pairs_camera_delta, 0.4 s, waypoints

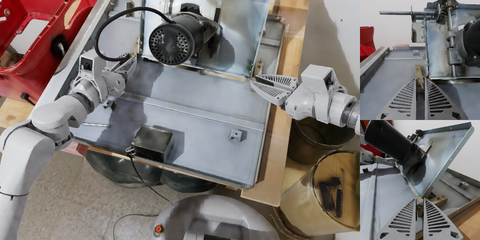R 211 -103 751, -61 -36 70, 69 -67 26, 16. L -148 -183 823, 35 -58 73, 93 28 -22, 18. Camera 827, -9 -43 -90

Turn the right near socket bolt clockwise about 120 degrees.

R: position x=+2 y=+1 z=+2 rotation rx=+0.1 ry=+0.0 rz=+0.0 grip=-9 | L: position x=+0 y=+0 z=+0 rotation rx=+0.0 ry=+0.0 rz=+0.1 grip=-1
